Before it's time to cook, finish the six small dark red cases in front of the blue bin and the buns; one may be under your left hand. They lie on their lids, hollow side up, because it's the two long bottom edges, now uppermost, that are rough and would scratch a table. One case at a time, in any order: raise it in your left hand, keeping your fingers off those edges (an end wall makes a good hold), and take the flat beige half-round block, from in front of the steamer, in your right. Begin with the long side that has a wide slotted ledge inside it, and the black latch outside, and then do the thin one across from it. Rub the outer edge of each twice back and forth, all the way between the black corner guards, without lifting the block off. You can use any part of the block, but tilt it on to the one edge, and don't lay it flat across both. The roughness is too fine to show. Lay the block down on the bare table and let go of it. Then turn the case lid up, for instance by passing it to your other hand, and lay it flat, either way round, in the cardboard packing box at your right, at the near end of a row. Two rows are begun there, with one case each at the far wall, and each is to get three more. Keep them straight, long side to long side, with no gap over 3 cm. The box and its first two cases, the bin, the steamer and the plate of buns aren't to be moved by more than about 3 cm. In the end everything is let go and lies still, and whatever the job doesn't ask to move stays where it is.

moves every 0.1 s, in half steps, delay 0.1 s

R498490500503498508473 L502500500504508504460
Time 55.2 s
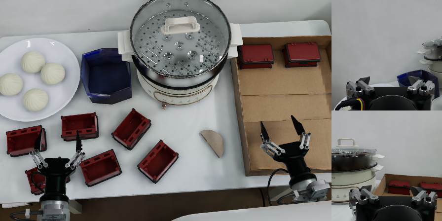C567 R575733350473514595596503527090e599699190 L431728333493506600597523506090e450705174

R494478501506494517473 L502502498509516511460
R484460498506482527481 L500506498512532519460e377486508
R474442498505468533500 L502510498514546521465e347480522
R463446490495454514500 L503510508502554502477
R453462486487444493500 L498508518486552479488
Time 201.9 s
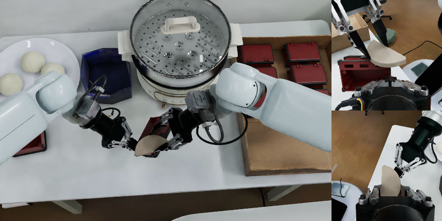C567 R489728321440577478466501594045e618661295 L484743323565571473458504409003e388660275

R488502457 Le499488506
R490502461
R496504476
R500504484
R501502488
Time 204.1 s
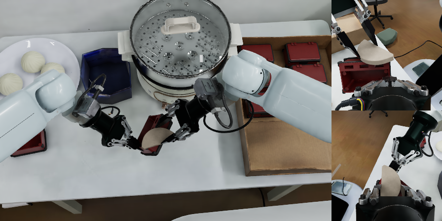C567 R495729330440575474463503593045e617660297 L484743324566571474459505409003e388659276

R520498560504504498490 L501502494
R515496552504504498490 L500502496
R515480536508508501490 L494504499506504505498
R516462526514512503490 L490504503509506507498
R506460523518530496490 L475504510525516516498
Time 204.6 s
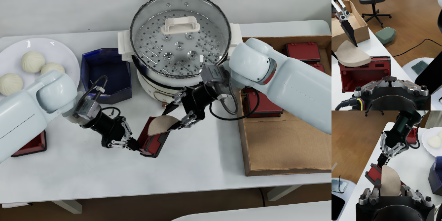C567 R498728337439576477466501594045e617658297 L484743324564572474456506410003e388658275

R490470523517548488490 L458510516538524528499
R477472512513556487490 L456502518545530532499
R475472512511562491490 L456500520549532533499
R477470506507560495490 L456496520549532533499
R502470520505570488490e470340559 L458494518549532535499
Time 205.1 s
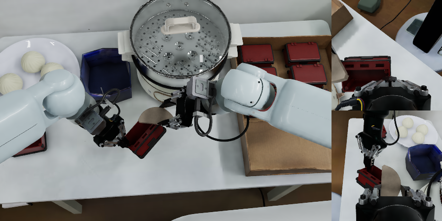C567 R492723341442581510509495599045e621653295 L474744328538592492432521429003e385650275

R509472515501570490490e461398547 L462490521549534535499
R506480501495568491490e458448540 L464488519547534533499
R497492488490556495490e456476536 L464486521547534533499
R484498482488542499490 L466484519549534535499
R471506485490526503490 L470480515547534535499e490502483
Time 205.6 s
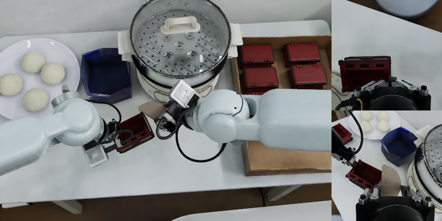C567 R493722342458585531560500580045e613636305 L463740335507594533407518468003e382645272

R465510493491520505490 L473480511545534532499e488508479
R466512499489518507490e459482526 L475480512547532531499
R465506505489516509490e462474524 L475482508547532533499
R474496518491514509490 L478482502545532534499
R474492520491514511490 L478482500543532534499
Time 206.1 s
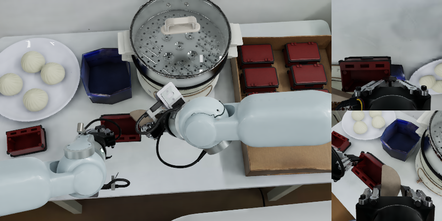C567 R486725340457586528570512570045e605636310 L457733340497573568400496499003e380645268

R476490518491512513490 L482482498539530532499
R479490512491508515490 L482486496537528530499
R479504508497506510490e494500503 L488496495524518518499e490518477
R481518508502506504490e483504508 L487508493509506509499e492516479
R486512503 L492502501
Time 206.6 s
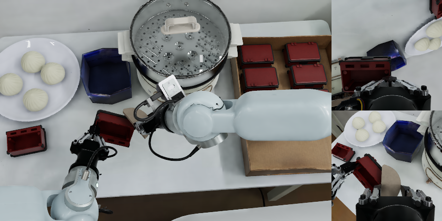C567 R481726340451584524574525563045e604638310 L455728339501548588406471517003e378647264

R491500507 L496500504
R497494512 L496500504
R499492512 L496500504
R499492514 L496500504
R499492514 L498502504
R499492512
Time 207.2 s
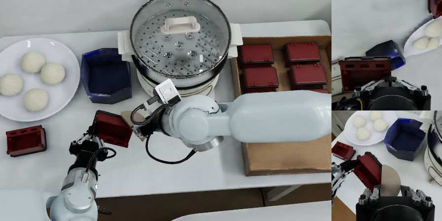C567 R479728340451584524574525563045e603639311 L454728339500547588406470517003e378648263

R497494508
R497496506
hold
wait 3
R498502498
R496506496
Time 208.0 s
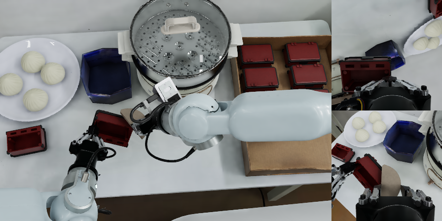C567 R479727341451583525574524563045e602639312 L454728340500547588406470516003e378648263

R497510494
R497514492
R499516492
R499518494
R499518494
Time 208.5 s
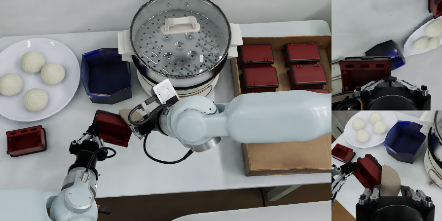C567 R478729341451583526574524563045e601639312 L454728340500547588406470516003e378648263

R499516494
R500500500500500500490
R500500500
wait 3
R519510492
R538516485
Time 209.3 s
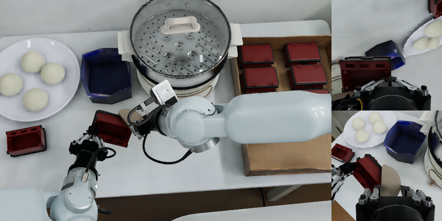C567 R478729341451583527574524563045e601640312 L454729340500547588406470517003e378648263

R521512486
R495506493
R464496499
R446488501
R434480500
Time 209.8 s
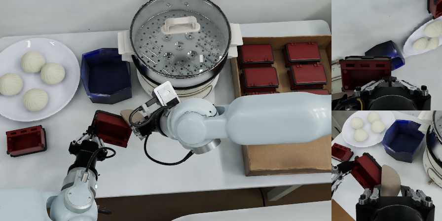C567 R476729341452583527575523562045e599640313 L454729340500547588406469516003e378648263

R432478502
R432478502e446512519
R436480502e448514517
R444486499
R452490497
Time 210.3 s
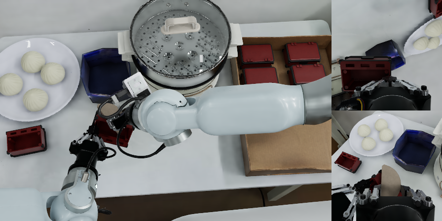C567 R462724344451583527575523562045e587641317 L454728340500547588406470516003e378648263

R462492496
R470492495
R493500493
R507506489 L506498499
R530514485 L506498499
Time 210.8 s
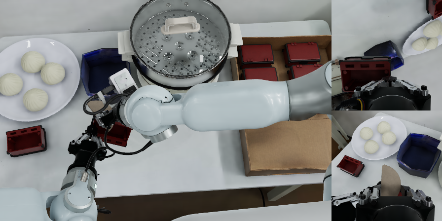C567 R458723344452583527575523562045e583641319 L453729340500547588406469516003e378648263

R548522482
R564530482
R570532484 L496500502
R572534485 L496500502
R570532484
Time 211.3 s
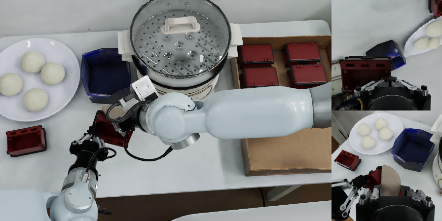C567 R468726342450582527574524563045e593642315 L454728339501547588406470517003e378648263

R564530486
R555528487
R543522488
R533518487
R511510491
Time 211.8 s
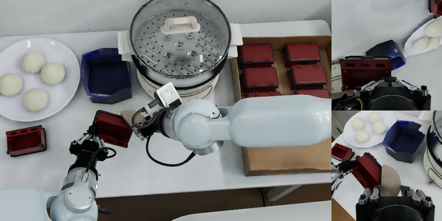C567 R480730341450582527574524563045e603642311 L454728340501547588406470517003e378648263

R490504495
R466496499
R448486501
R436480502 L506498497
R432478502 L506500499
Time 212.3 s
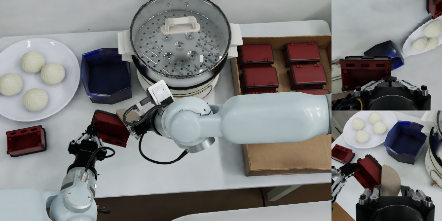C567 R473728342452583527575523562045e597642314 L453728340500547588406469516003e378648263

R434480502e444510521 L504500498
R436480500e446510517 L504500498
R444486499
R450488497
R460490496
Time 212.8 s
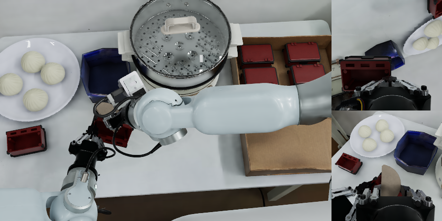C567 R461724344451583527575523562045e587643318 L453728340500547588406469516003e378648263

R468492495
R493500493
R507506489 L504498500
R530514485 L506498499
R548522482 L502500500
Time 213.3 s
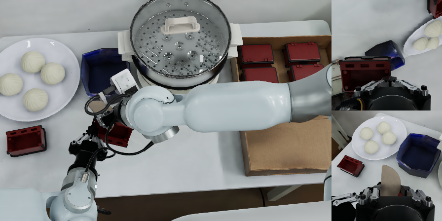C567 R458723344451583527574523563045e584643318 L454728339500547588406470517003e378648263

R562530482 L496500502
R570534482 L492500503
R572534485 L494500503
R570534484 L494500501
R564530486
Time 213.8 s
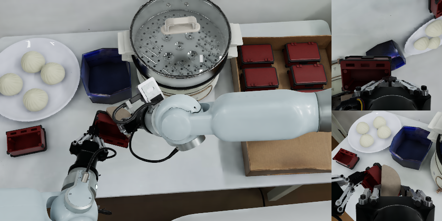C567 R473727342450582527574524563045e597644313 L454728339501547588406470517003e378648263

R556528485
R544522486
R533518487
R533500493
R535482495
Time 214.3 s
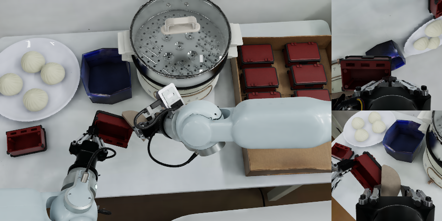C567 R482730340451583527574524563045e608642308 L454728339500547588406470517003e378648263

R563472496502482498490
R587470496506464499490
R616498503508454497490
R621518499509446495490
R608552500509444493490e544458458
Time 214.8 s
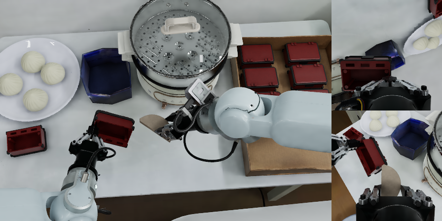C567 R499727335444582511545519587045e621636299 L454728340500547588406470516003e378648263

R584568506509442495490e509462491
R566588502509438493490
R550596503509438493490
R541604496509438493490
R537608493509436493490
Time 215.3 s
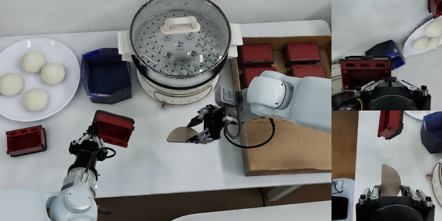C567 R514746334447584488490509599045e620633300 L454728340500547588406470516003e378648263

R533608491507440493490
R529606493505444492490e438554542
R517588492503464494490e453554526
R505570494500484498490
R497548492500494500490
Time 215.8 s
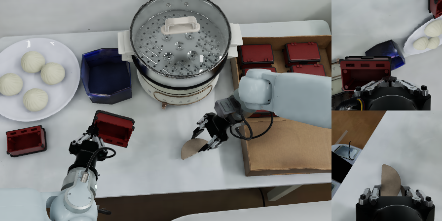C567 R521768332458587473453505588045e608642308 L454728340500547588406470516003e378648263

R499538494
R499522492
R503512494
R503506494
R503506494
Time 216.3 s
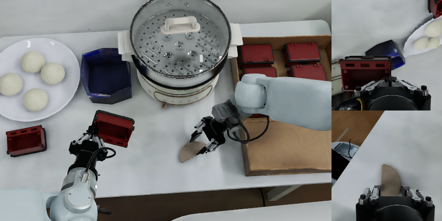C567 R520772332458587473453504588045e605645309 L454728340500547588406470516003e378648263

R503506494
R503504494
R502502496
R502502496
R502502496
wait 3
R500502498498498498519
R500502498498498498519
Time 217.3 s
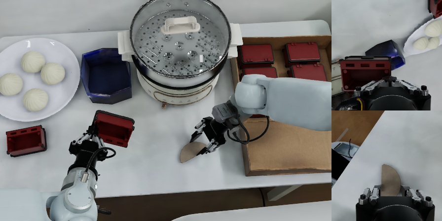C567 R521773331459587473452505588045e606645309 L454728340500547588406470516003e377648262

R502482500500500500517 L508496497497504490499
R503462506502502500505 L516492496492506479499
R503424508499502506500 L529480493488508461499
R501398508499502512500 L543472492485514446499
R491378511496504524528 L543466492482514440499
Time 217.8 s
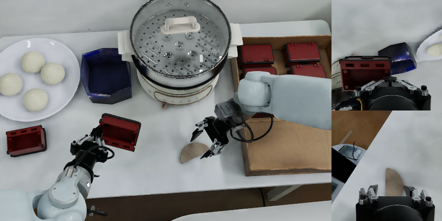C567 R522762330457585471452506588062e611641306 L460728337521554582404498526003e373644253

R482368504491506535528 L541464492480514436499
R474368504488508545520e565506446 L541462496482514436499e485492428
R470370501487508551505e559524445 L537468495482514438499
R468376495485510555500 L539474492478514438499
R469380493483510555500 L537478491478514438499
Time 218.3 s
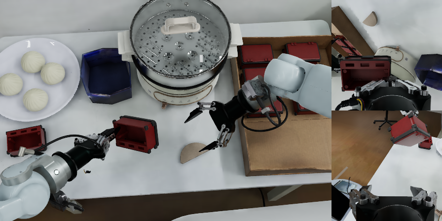C567 R514728327426557465455497589089e623640296 L473720333563543564426559533003e369641239

R467380493483510555500 L539478492480516438499
R465382493483510553500 L541484490478516438499
R451396487483508549500e510548479 L543484490476516437499
R438408480486506545500e499556486 L543486488476518437499
R434446476491502529500 L541488488477516442499e527566555
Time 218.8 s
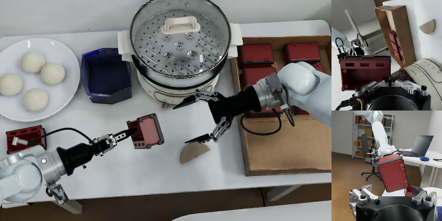C567 R504701325408517466464493593089e627647291 L483714330587512548473593526003e371646246

R434480478497500514500 L539490490479514444499e534574549
R445492483499498506500 L531492491484510458499
R459496484e487528505 L523500494489508473499
R476498494e494526497 L510498499495504485499
R486494497 L506502501
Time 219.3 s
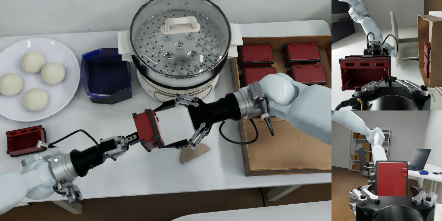C567 R492697321406508466465492593089e624653292 L490712327590484539512598513003e377659257

R492494501500500502460
R494494501502500502460 L502496502
R496494502502500500460 L502496500
R496494500500500500460 L502496500
R498494500500498500460 L502496500
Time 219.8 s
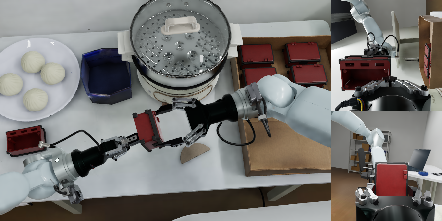C567 R491697321406507466466492594073e624655292 L490712327590483539513598513003e378659257

R498494500502498502460 L502496500
R498496500
R496496500
R496498500
hold
L502500500500500500524
L502500500500500500524
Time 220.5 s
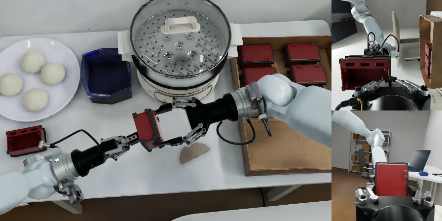C567 R491697321406507466465492593073e624655292 L491712328590483539513598513005e378659257

L480504494500500502519
L457508488500500502505
R521496508 L419522486499498512500
R541494514e518506478 L395536488496496522500
R575506533503504484490e535488465 L373548502494490542500
